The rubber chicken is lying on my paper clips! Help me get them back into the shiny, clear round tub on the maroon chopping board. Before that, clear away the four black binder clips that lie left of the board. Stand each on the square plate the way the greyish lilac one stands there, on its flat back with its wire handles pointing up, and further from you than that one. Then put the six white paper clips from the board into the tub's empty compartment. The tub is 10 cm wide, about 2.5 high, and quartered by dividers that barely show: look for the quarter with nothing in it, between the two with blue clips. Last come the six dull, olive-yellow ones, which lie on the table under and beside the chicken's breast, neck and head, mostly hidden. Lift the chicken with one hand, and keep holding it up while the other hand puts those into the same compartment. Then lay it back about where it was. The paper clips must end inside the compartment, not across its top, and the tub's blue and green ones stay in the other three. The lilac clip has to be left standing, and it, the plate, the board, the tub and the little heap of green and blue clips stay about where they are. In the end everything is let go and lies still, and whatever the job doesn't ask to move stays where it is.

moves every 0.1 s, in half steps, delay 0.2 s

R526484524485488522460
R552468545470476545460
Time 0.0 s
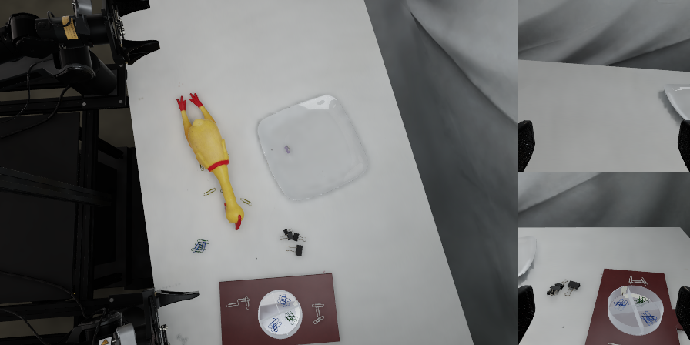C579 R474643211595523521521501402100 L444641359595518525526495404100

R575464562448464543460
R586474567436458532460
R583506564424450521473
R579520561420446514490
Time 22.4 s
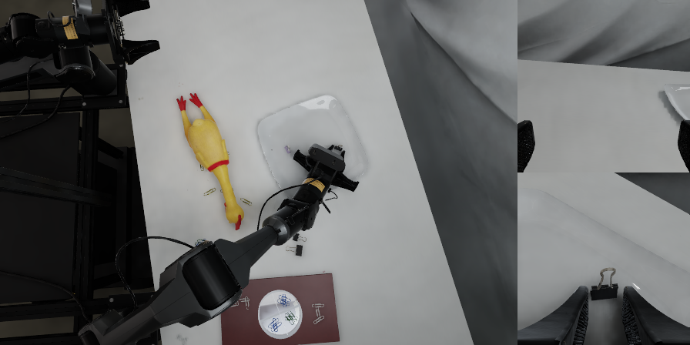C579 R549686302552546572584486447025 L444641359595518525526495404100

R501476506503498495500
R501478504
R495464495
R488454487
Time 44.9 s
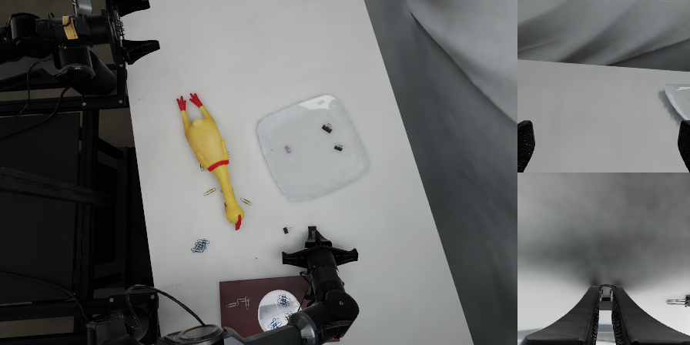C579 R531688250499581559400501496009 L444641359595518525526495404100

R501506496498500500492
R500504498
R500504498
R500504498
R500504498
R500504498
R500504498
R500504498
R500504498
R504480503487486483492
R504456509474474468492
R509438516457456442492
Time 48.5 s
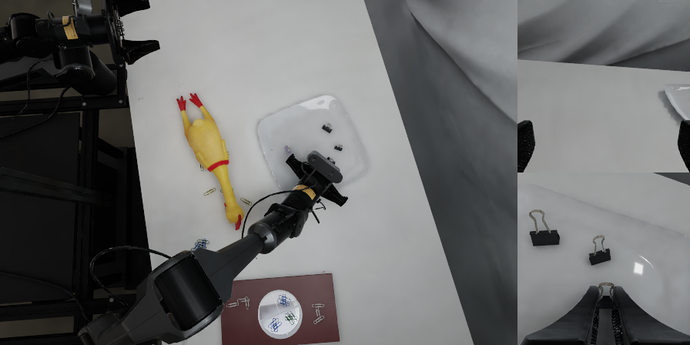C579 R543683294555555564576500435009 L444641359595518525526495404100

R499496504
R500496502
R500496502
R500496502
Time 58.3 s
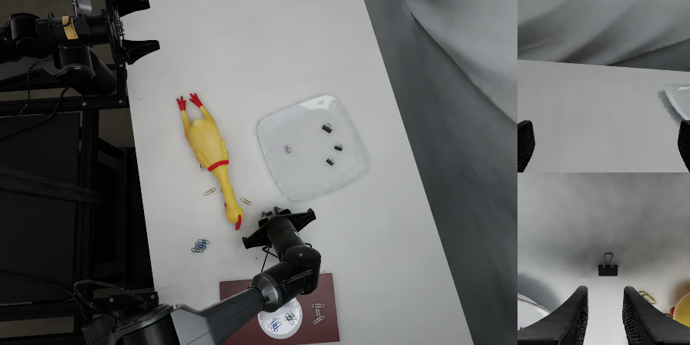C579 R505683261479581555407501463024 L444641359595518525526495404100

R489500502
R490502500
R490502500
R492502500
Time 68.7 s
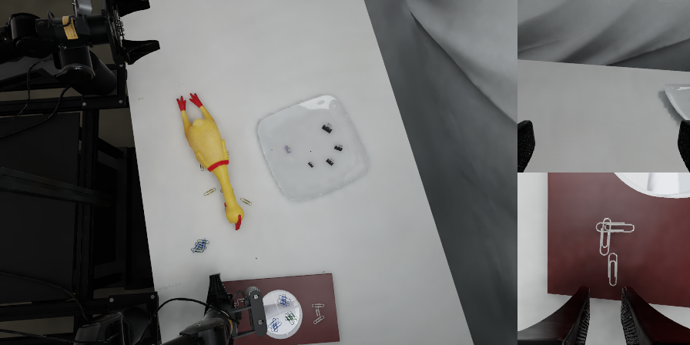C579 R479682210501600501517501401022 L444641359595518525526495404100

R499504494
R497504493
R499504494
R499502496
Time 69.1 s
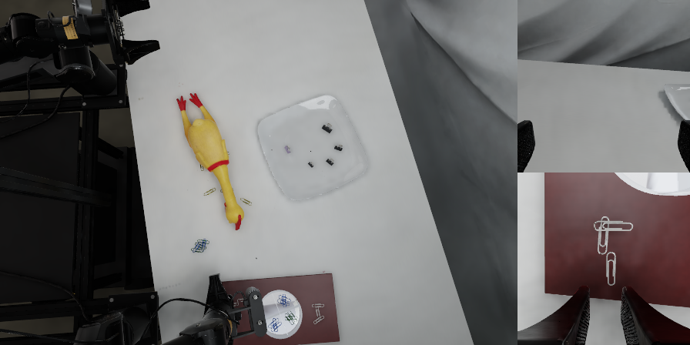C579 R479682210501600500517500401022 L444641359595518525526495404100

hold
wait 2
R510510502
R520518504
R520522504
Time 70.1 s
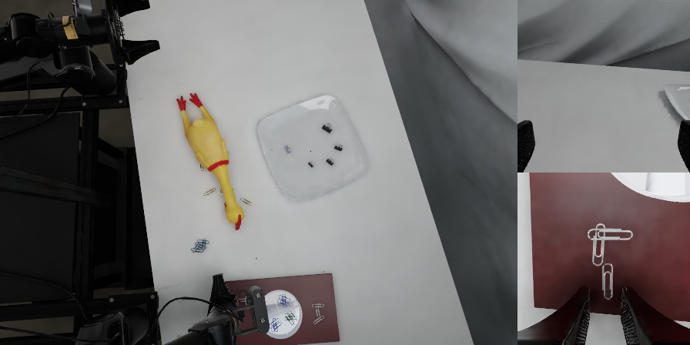C579 R480687209499600500517500401022 L444641359595518525526495404100

R504506501
hold
hold
hold
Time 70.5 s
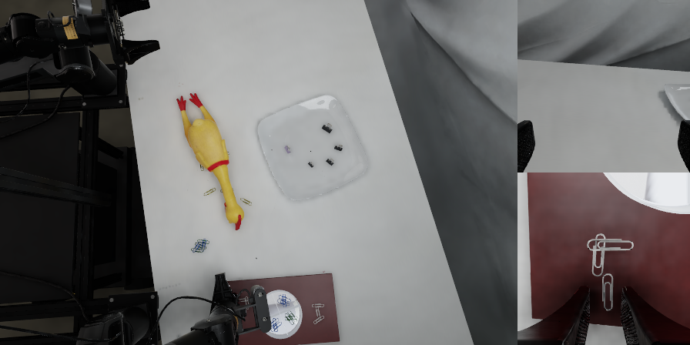C579 R481688209500600500517500401022 L444641359595518525526495404100

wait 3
R502502500502500500478
R504502501502500500478
R502502500500502500491
hold
hold
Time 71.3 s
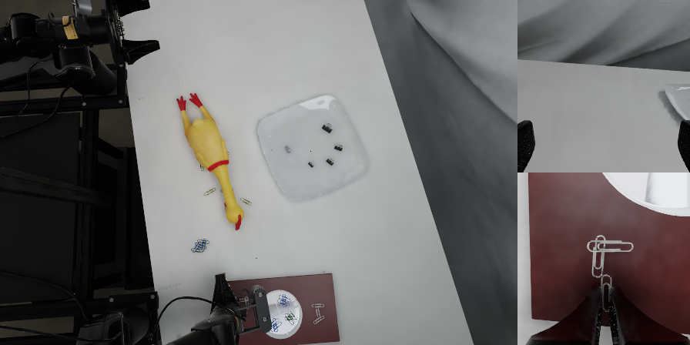C579 R481688209500600500518500402006 L444641359595518525526495404100

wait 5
R500472500501484494496
R500442500500466490496
R520424500498430487496
R539422498496404491496
R579444494494386499496
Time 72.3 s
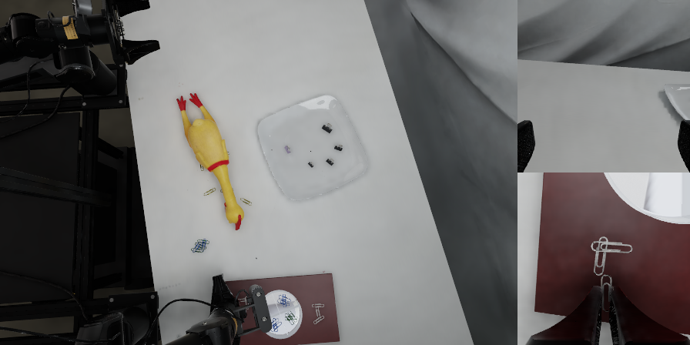C579 R482683209505600501532499405006 L444641359595518525526495404100

R606464491494382507496
R597488493494402509496
R577500495496422509496
R539512498499454506496
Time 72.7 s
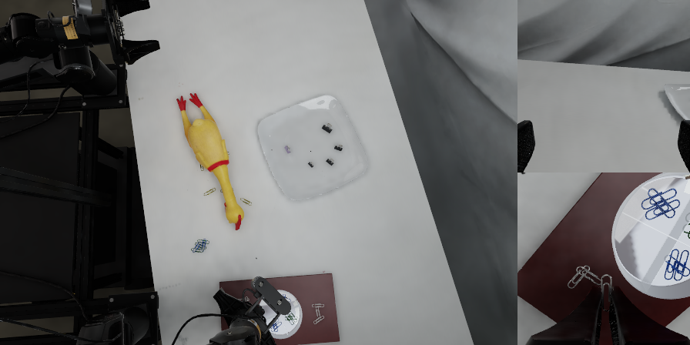C579 R498677208504600500582497443006 L444641359595518525526495404100

R516520499501478504496
R504520501502492502496
R504518503
R504510503
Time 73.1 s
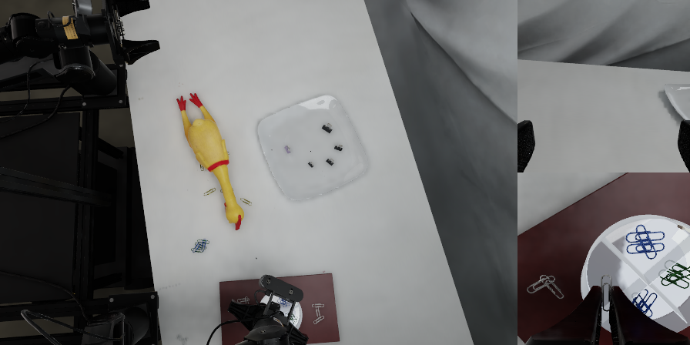C579 R502681207500600500591500459006 L444641359595518525526495404100

R500502502
R500496502
R498494502
R498494502
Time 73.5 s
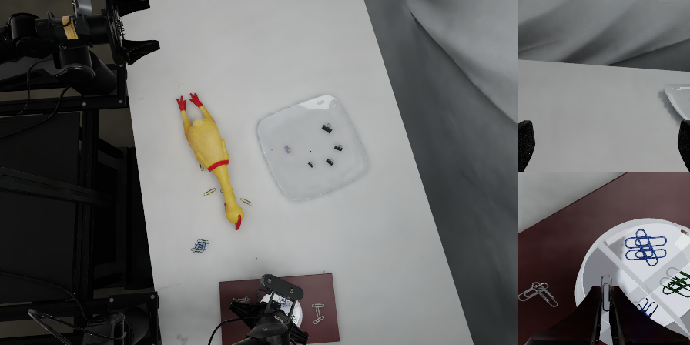C579 R503683207500600500591500459006 L444641359595518525526495404100

R500494502
R500494502
R500494502
R500494502500500500514
R500496502500500500507
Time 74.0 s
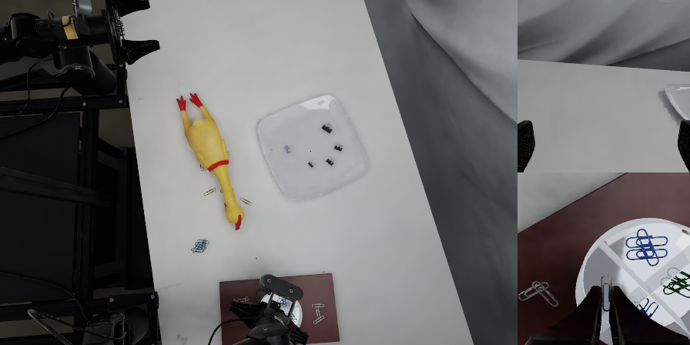C579 R503683207500600500591500460006 L444641359595518525526495404100

R502496502
hold
hold
hold
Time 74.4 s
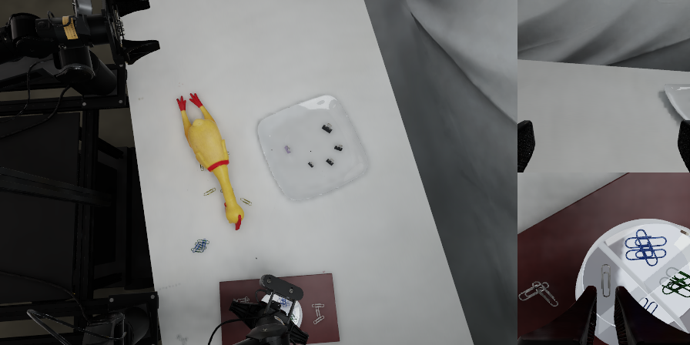C579 R503683207500600500591500459012 L444641359595518525526495404100

hold
R500478500500504498500
R500458500500506498500
R528442491501528496510
R554436485501550496510
R591456472502566498505
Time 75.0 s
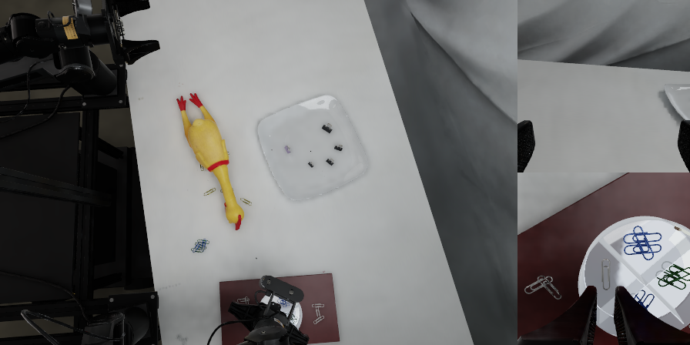C579 R504677207502600500590499456017 L444641359595518525526495404100

R612480462501574504500
R610516459501568506500
R599538463501562506500
R564556474501540504500
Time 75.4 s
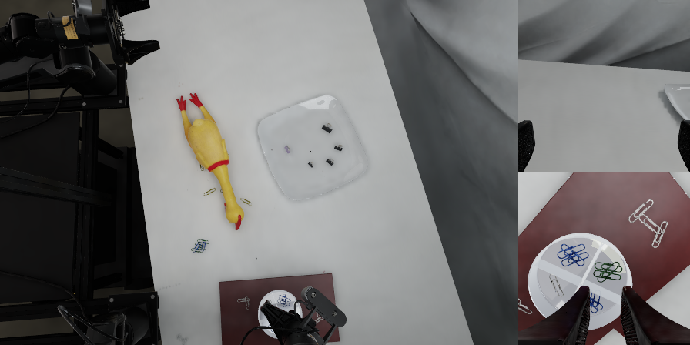C579 R521671203503600500568498426022 L444641359595518525526495404100

R536568483499524504500
R514550491500510502500
R511528494
R509512494
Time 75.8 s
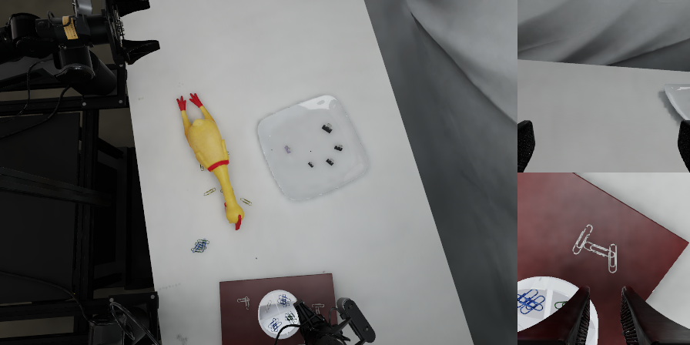C579 R528680200499600500554500416022 L444641359595518525526495404100

R507508493
R507508495
R505508495
R503504496
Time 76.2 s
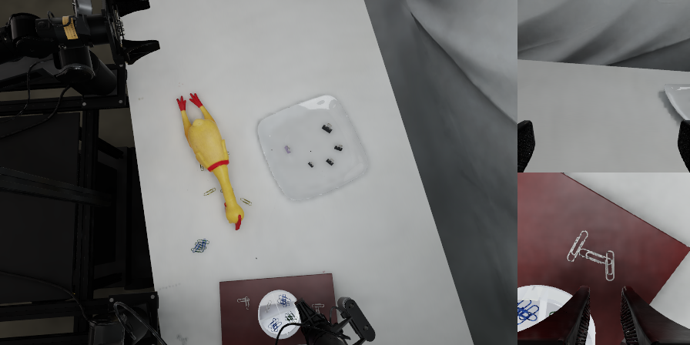C579 R529681200500600500553500415022 L444641359595518525526495404100

hold
hold
hold
hold
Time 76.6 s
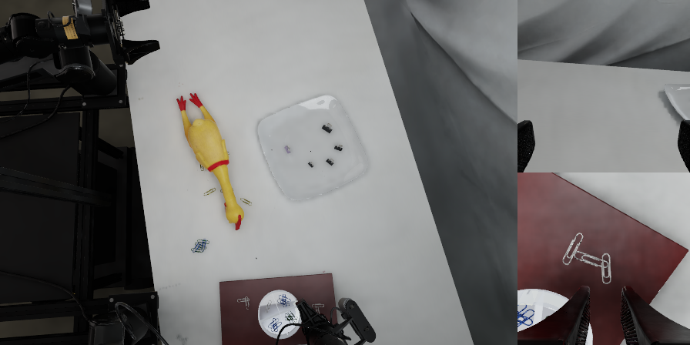C579 R529681200501600500553500415022 L444641359595518525526495404100

R509510506500494500500
R520518514500490502500
R520524514500490500500
R516522511500490500500
R508520510500492500500
R506518509500492500500
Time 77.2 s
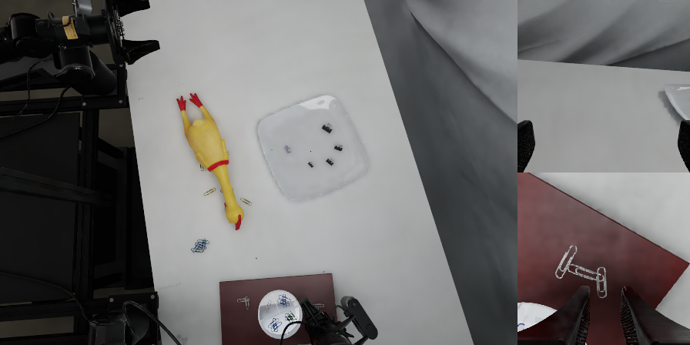C579 R532685200500600500554500416022 L444641359595518525526495404100

R505510507498494498500
R505504507
R502502509
R499502506
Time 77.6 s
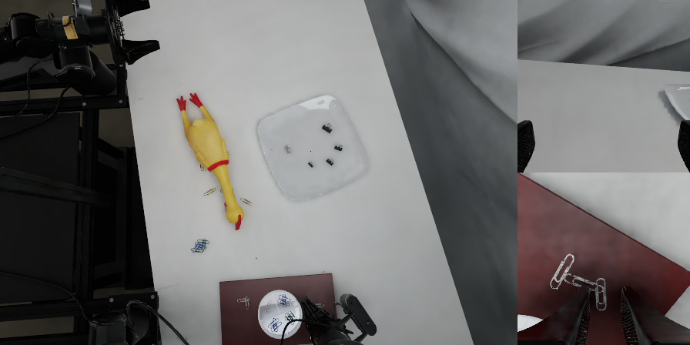C579 R532687200500600500555500417022 L444641359595518525526495404100

R499502506
R497502505
R497502505
R497502504
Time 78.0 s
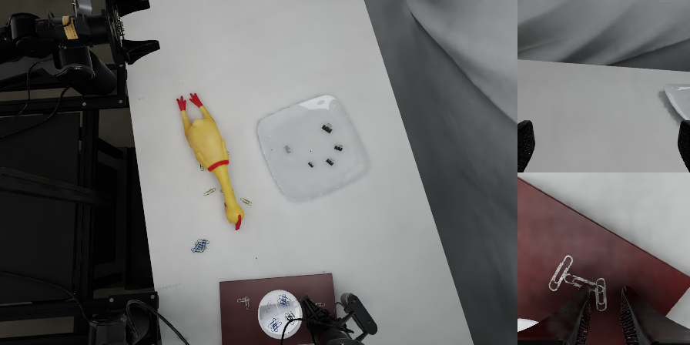C579 R533687201501600500556499417022 L444641359595518525526495404100

R496502501
R496502501
hold
R496502501502500502479
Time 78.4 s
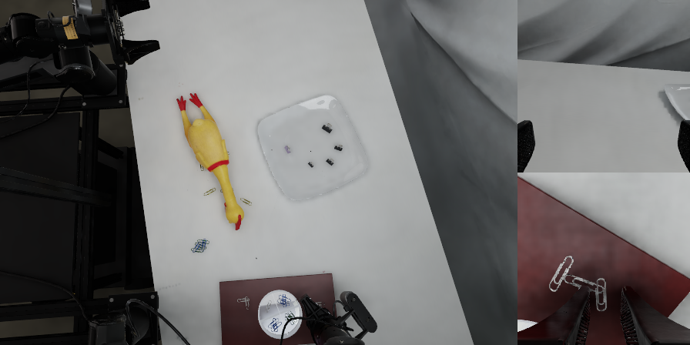C579 R533687201501600499557499418022 L444641359595518525526495404100

R498500502502500502479
R496502499500500502492
R498502498
hold
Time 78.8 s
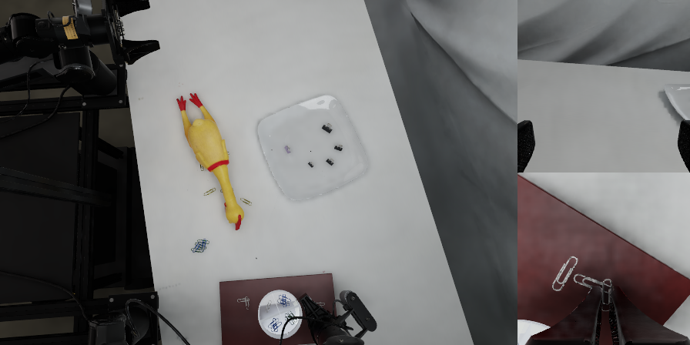C579 R533687201501600500557499418006 L444641359595518525526495404100

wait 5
R498466500501492494496
R496430499500482488496
R447428512500460492496
R401438523499440496496
R363466529497430504496
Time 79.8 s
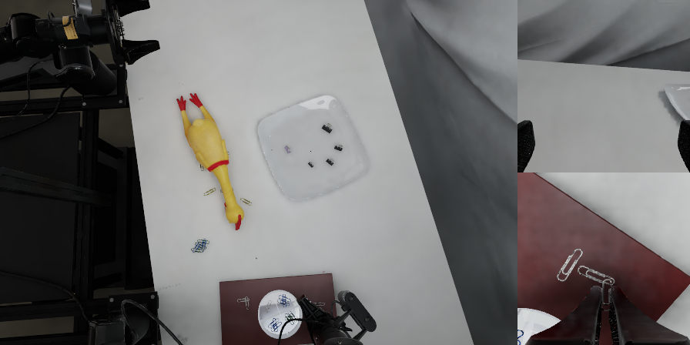C579 R530681201504600500564497423006 L444641359595518525526495404100

R356486538497424504496
R398506530500444500496
R441520519501462496496
R484514509501482494496
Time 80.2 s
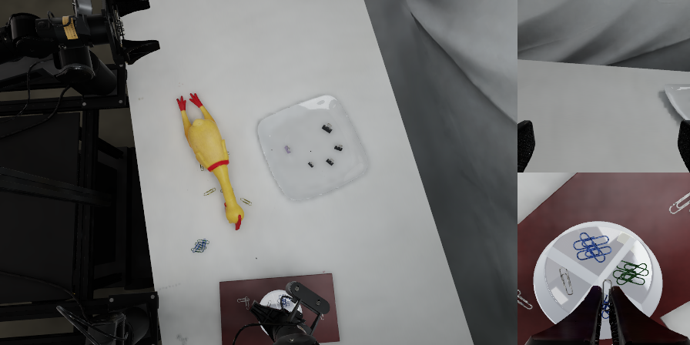C579 R506679206497600499588502452006 L444641359595518525526495404100

R501502506502492492496
R509492506502496492496
R507492506501498494496
R507490506501498494496
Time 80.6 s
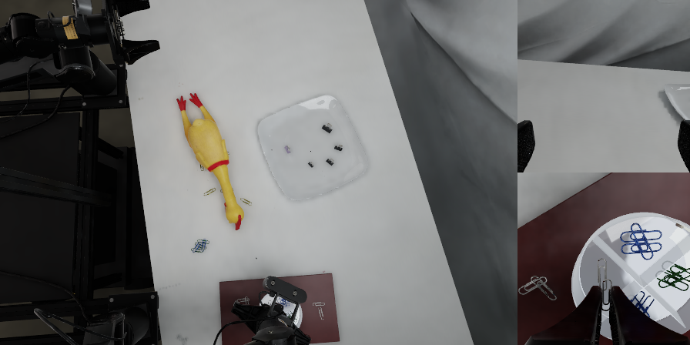C579 R503682206497600499591502458006 L444641359595518525526495404100

R507490504501498494496
R505492503
R504496503
hold
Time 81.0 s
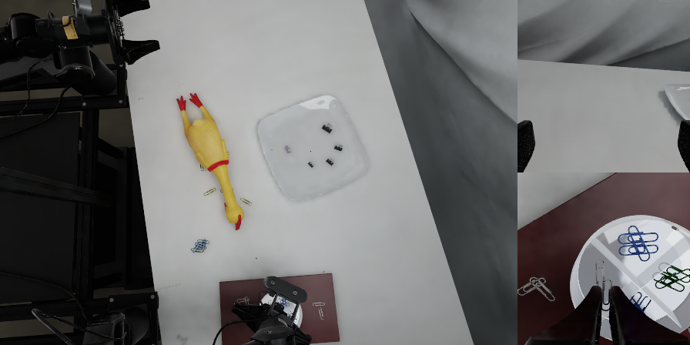C579 R504681207500600499591500459006 L444641359595518525526495404100

hold
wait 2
R500500500500500500514
R500500500500500500507
hold
